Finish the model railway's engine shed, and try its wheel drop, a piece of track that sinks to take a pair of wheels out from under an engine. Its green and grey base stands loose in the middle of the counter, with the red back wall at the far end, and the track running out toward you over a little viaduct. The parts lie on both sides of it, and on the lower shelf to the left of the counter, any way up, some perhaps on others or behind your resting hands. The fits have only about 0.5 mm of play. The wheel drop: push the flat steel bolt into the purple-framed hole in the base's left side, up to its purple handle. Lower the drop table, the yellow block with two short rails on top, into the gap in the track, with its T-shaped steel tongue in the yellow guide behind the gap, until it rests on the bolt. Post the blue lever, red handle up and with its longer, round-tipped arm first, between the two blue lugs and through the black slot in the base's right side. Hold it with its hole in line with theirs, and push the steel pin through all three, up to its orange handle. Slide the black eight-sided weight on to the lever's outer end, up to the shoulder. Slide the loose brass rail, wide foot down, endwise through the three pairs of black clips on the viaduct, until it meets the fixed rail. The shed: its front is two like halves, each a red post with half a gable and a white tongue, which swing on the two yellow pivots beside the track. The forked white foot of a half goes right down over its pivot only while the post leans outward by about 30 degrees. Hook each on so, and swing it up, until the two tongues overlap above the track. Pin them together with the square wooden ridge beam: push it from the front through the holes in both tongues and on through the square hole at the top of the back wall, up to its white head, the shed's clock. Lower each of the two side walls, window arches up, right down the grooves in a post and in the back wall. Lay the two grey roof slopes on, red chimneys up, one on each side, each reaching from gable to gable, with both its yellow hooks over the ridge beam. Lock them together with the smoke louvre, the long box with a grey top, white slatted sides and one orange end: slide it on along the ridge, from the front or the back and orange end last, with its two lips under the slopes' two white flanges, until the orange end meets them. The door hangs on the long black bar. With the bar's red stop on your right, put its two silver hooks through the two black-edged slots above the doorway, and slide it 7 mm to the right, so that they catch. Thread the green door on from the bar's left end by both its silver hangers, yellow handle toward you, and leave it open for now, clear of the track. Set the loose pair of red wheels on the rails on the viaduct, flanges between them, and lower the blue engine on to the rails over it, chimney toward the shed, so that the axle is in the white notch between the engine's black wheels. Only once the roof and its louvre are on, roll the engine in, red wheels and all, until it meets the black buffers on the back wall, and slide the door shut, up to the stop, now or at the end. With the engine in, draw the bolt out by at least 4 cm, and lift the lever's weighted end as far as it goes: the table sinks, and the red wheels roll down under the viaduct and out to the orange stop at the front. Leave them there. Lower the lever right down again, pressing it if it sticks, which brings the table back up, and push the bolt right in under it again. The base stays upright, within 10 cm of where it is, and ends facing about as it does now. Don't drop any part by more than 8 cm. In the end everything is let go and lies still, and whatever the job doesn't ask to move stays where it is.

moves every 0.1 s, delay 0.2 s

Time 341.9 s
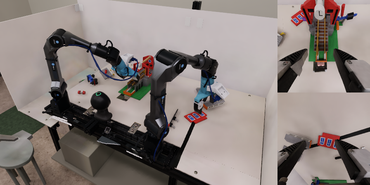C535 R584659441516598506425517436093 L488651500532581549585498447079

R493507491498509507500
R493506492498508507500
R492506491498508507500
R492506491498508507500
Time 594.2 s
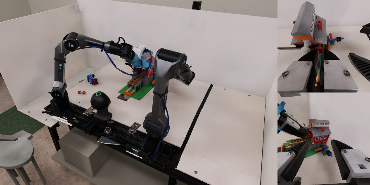C535 R532633504460524588585475546069 L508641512539569561584500446008

L503500498
L503499498
L503499498
L504499498
L505500497
L505499497
L505500497
L506500496
L506499496
L505500496
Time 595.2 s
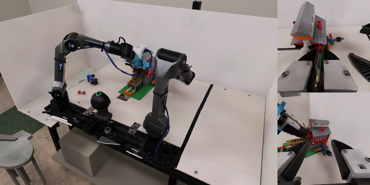C535 R532633504460524588585475546069 L509640512539569561585500447008

L505500496
L504500496
L504500496
L504500496
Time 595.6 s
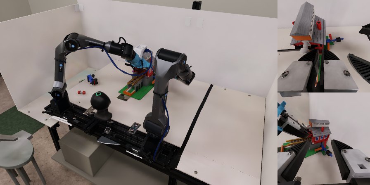C535 R532633504460524588585475546069 L509640512539569561585500447008

L503500496
L503500496
L502500497
L502500497
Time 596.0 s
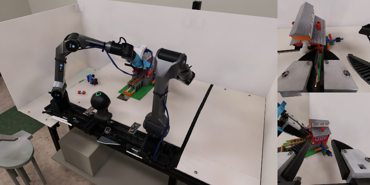C535 R532633504460524588585475546069 L510640512539569561585500447008

L502500497
L501500498
L501500498
L501500498
hold
hold
hold
hold
hold
L501500499499500500509
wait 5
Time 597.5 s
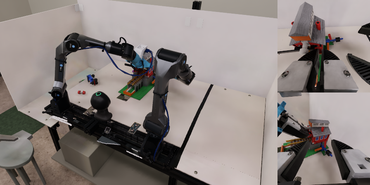C535 R532633504460524588585475546069 L510640512539569561584500446009

hold
hold
hold
L499500501500501500500
L497499502501503500500
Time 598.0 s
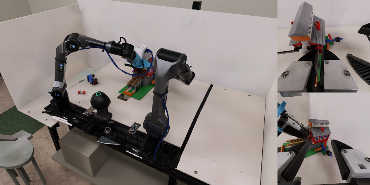C535 R532633504460524588585475546069 L510640512539569561584500446009

L496500502501504499500
L495500502501505499500
L494500502501504499500
L493500503501504500500
L493500504501504500500
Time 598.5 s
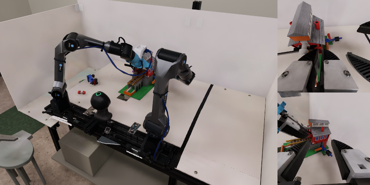C535 R532633504460524588585475546069 L510641511542569559582499443009

L492500505501504500500
L491500505501504500500
L490500505501504501500
L491500506501503501500
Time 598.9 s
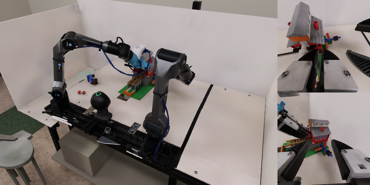C535 R532633504460524588585475546069 L510641511546569557579498439009

L491500507
L492500507501501501500
L493500507
L494500506
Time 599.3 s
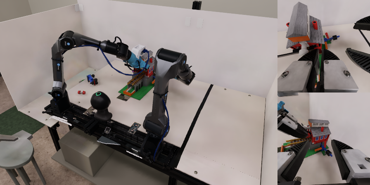C535 R532633504460524588585475546069 L509641511548568554576497435009

L494501505
L495500505
L496500504
L496500504
L497500504
L497500504
L497500504501498501500
L498500504501497501500
L498500504501497501500
L498500504501497501500
L498500504501497501500
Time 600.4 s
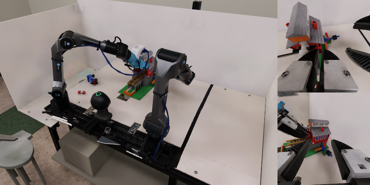C535 R532633504460524588585475546069 L509641511549568554576497435009

L499500503501497501500
L499500503501497501500
L499500503
L500500502
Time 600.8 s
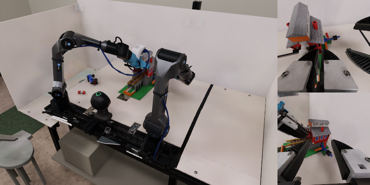C535 R532633504460524588585475546069 L509641511548568555577498437009

L500500501
L501500500
L502500499500501500500
L502500499
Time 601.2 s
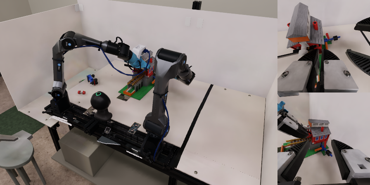C535 R532633504460524588585475546069 L510641511546568556578498438009

L502500498
L503500498
L503500498
L503500498
L503500498
L503500497
L502500498
L502501498
L502500498
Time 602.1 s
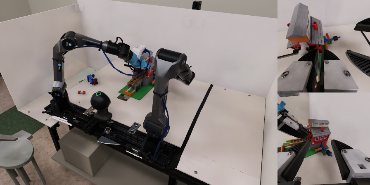C535 R532633504460524588585475546069 L510641511546568557578499438009

L502500498
L501500498
L501500498
L501500498
L501500498
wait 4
L501500499500501500514
L501500499500501500508
hold
L497501504
L495501506
